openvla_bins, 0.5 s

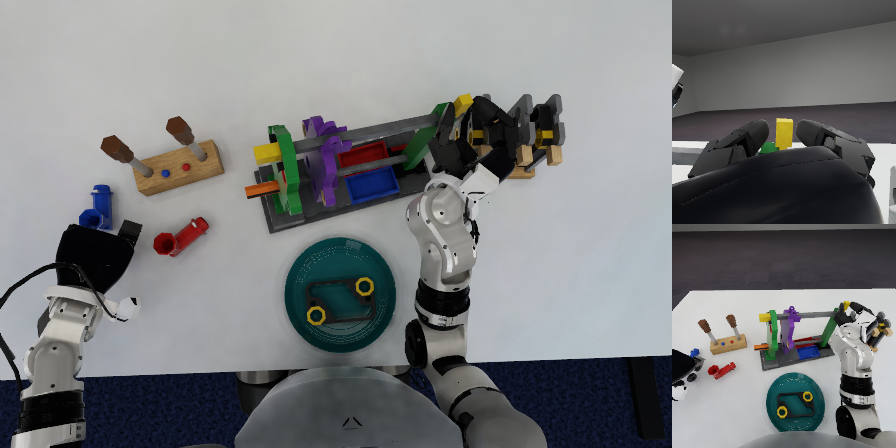R 162 -148 533, -26 -97 2, 95 -25 15, 27, tips -12 64 125, -13 99 122, -48 41 56. L -336 50 644, -31 3 95, 47 -86 18, 40, tips 10 52 125, 11 101 132, 47 35 55. Camera 692, 1 -20 -98

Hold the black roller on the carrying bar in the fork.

128 128 128 128 128 128 93 128 128 128 128 128 128 128 128 128 128 128 128 128 128 128 124 128 128 128 128 128 128 128 128 128
